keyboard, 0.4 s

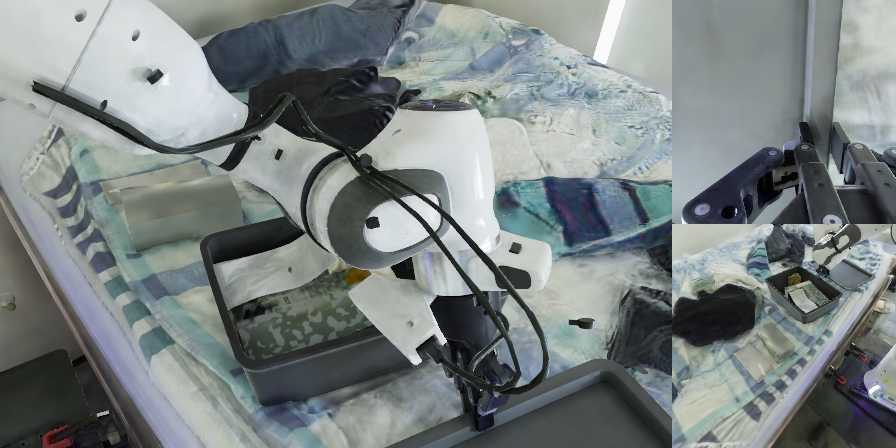R 157 575 377, 19 93 -32, -34 37 87, 18. Camera 672, 0 63 77, 100 0 0

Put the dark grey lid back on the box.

> f1 x18
